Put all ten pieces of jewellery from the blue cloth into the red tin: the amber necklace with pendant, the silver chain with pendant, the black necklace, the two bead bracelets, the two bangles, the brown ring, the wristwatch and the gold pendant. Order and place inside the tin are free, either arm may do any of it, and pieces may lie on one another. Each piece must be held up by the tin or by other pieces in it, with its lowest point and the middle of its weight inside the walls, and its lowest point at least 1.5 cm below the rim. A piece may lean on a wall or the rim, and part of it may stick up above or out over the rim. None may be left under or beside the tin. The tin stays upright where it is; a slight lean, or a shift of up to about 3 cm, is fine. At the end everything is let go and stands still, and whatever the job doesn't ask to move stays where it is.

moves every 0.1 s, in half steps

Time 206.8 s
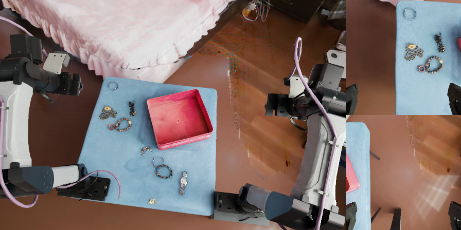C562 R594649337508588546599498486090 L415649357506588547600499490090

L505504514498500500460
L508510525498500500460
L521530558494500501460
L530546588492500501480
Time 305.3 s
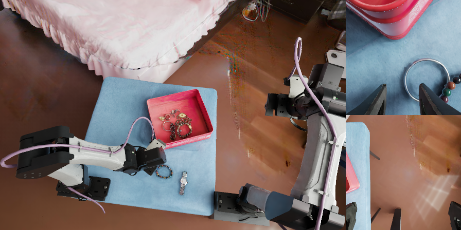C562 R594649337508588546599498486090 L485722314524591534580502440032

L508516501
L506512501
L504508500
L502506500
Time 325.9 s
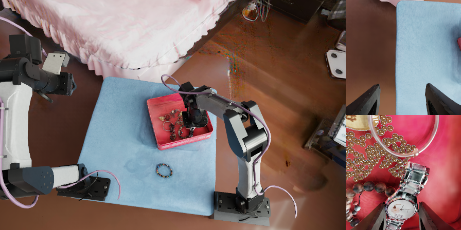C562 R529720351503600496599498512031 L415649356506588547600499490045

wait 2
R500498502500500500518
R500498500500500500518
R500496500500500500516
R500494500
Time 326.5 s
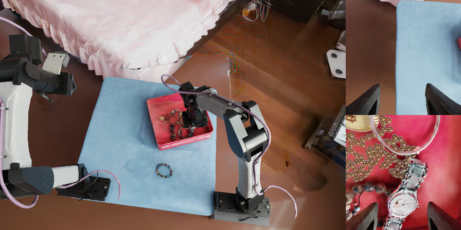C562 R529720351503600497599498512048 L415649356506588547600499490045

R498482500
R496468500
R489428489500492500500
R482392481502484500500
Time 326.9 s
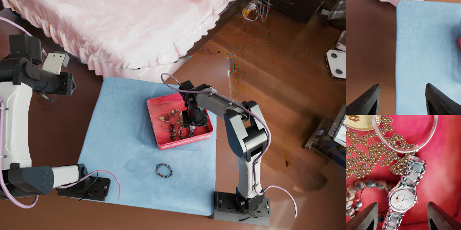C562 R529717351503600495599497513048 L415649356506588547600499490045

R463368445502464502500
R448354410502444502500
R429382370502424502500
R423418350500414500500
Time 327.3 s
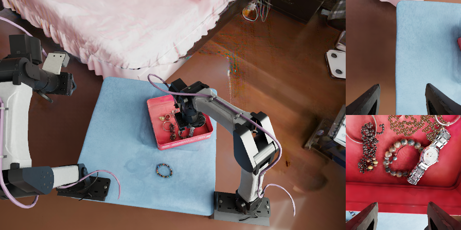C562 R519699339502600499592499540048 L415649356506588547600499490045

R424468342498410500500
R428502344496410498500
R431528355498414500500
R425538368501418506500
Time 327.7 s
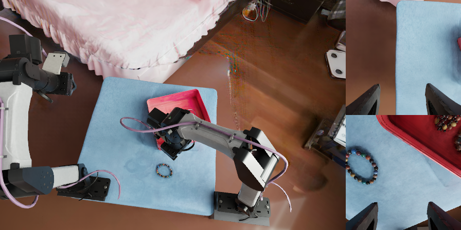C562 R509701316506600497567498574048 L415649356506588547600499490045

R427546392503432510500
R430548410503444514500
R442550437503462512500
R454556452501472510500
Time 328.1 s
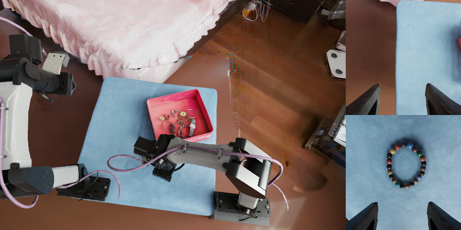C562 R499710299505600499537499593048 L415649356506588547600499490045

R467548471501484506500
R476534482501492506500
R483516489501496506500
R487506491499496506500
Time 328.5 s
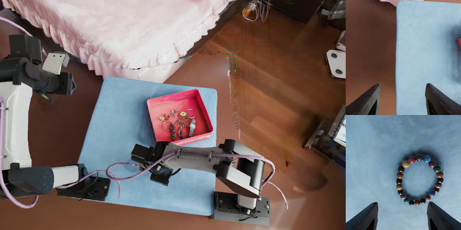C562 R497716297504600500534499594048 L415649356506588547600499490045

R491502491
R495500488
R497500488
R497500490
R499500490
R499500490
R497500490
R497500490
R499500490
R499500490
R499500490
R499500490
R499500490
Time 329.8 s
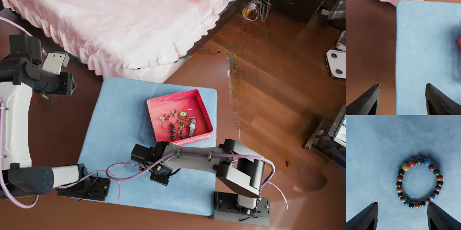C562 R496716297502600500533499594048 L415649356506588547600499490045

R497500490
R497500490
R497500492
R497500494
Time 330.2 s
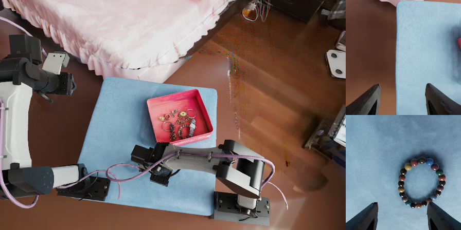C562 R496716297503600500532499595048 L415649356506588547600499490045

R497498494
R497498494
R498498496
R498498496
R498498496
R498498496
R496510496500498500486
R494522499500496500486
R494534501500496500492
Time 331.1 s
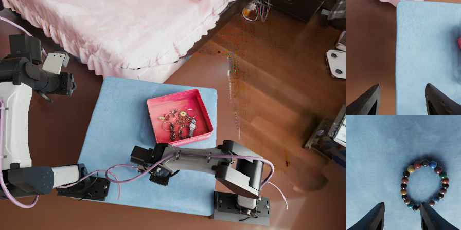C562 R495717296502600500531499595035 L415649356506588547600499490045

R498544500
R498540500
R496532502
R492522503
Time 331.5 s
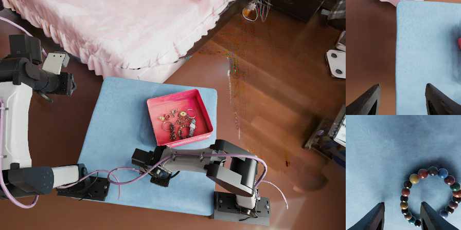C562 R496723296503600500531499595035 L415649356506588547600499490045

R492518503
R496512502
R498508500
R500506500
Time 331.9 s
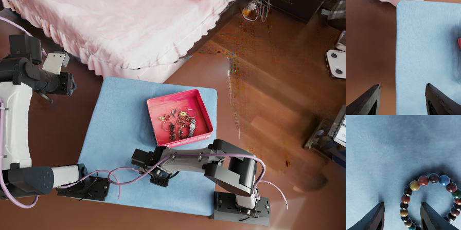C562 R495724296502600500530499595035 L415649356506588547600499490045

R500506500
R500506500
R500506500
R500506500
R500506500
R502506500500500500466
R502506500500500500466
R504502500498500498486
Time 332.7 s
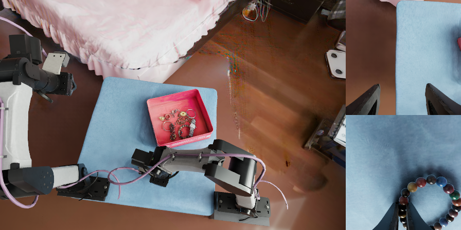C562 R495724296501600500530499595007 L415649356506588547600499490045

R504500500498500498494
R504500498498500498494
R504500500498500498494
R504488500
R504474500
R506436503498498498494
R507400507500496498494
R511358533500490502494
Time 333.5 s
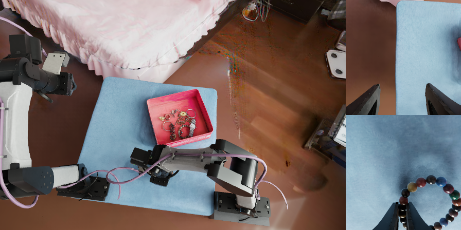C562 R496721296504600499529500596007 L415649356506588547600499490045

R519330553502484504494
R544344587500478502494
R567370609500474496494
R585416625497468490494
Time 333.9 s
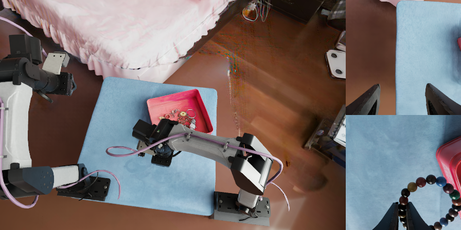C562 R497698312498600501521499598007 L415649356506588547600499490045

R589444631497462490494
R584472633497456492494
R580496636497454492494
R574512636497452492494
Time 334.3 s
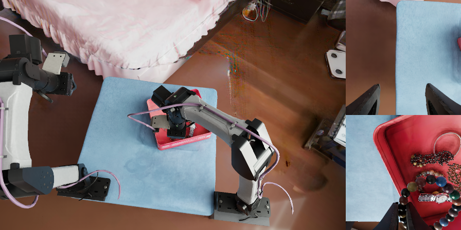C562 R509695335500600500506500600007 L415649356506588547600499490045

R570520637498452496494
R564532633500454496494
R559542631500456498494
R550554614500460498494
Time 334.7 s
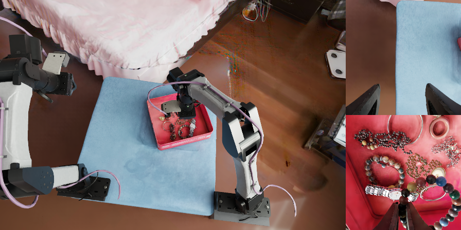C562 R519703357501600499488501599007 L415649356506588547600499490045

R543562601502464498494
R535558575502472500494
R527552560504478500494
R520538546504484500494
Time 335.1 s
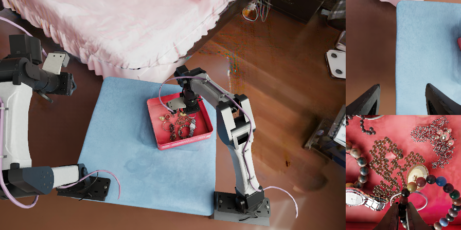C562 R523716367502600497475503597007 L415649356506588547600499490045

R517530539506490501494
R515520529506494501494
R516516523
R515512513
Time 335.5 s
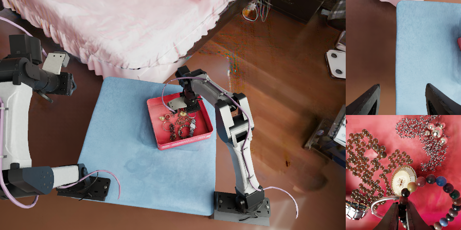C562 R524720371500600500470500596007 L415649356506588547600499490045

R517512507
R516512503
R518512500
R518514500496502496494
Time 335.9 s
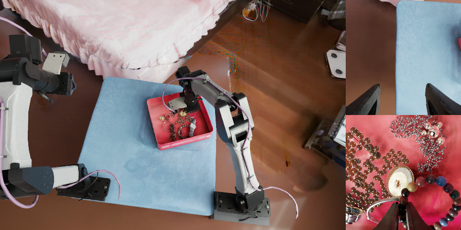C562 R523721372499600502470498595007 L415649356506588547600499490045

R518514498496502496494
R518512498496502496494
R518508498496502496494
R518508496496504496494
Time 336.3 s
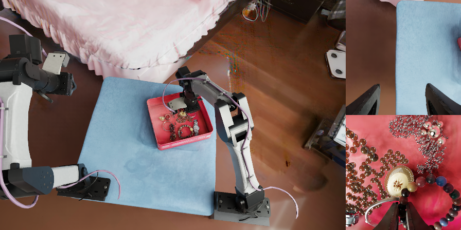C562 R523721373499600502469498595007 L415649356506588547600499490045

R518508496496504496494
R518508496496504496494
R518508496496504496494
R520508496494504495494
R520508496496504494494
R520508496496504494494
R520508496494504497494
R520508496496504496494
R518508496496504496494
R518508496496504494494
R518506494494504495494
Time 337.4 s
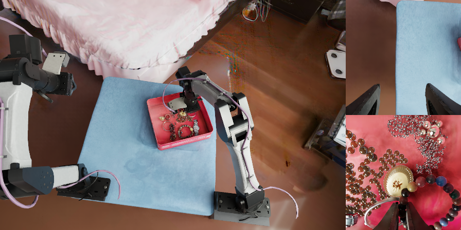C562 R524721373499600502469498595007 L415649356506588547600499490045

R518506494494504495494
R518506494494504495494
R518506494494504495494
R518506496494504495494
R518506494496504496494
R516504495496502496494
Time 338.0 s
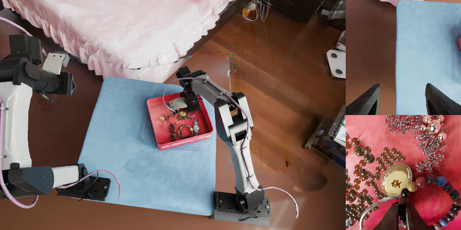C562 R524722373500600501470499595007 L415649356506588547600499490045

R513500493
R511500493
R511500493
R511500491
R511500493
R511500493496502496539
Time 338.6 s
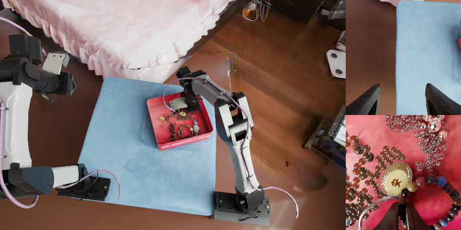C562 R524722373500600501470499595007 L415649356506588547600499490045

R511498493496502496539
R509496493498502496528
R508492495
R508476495
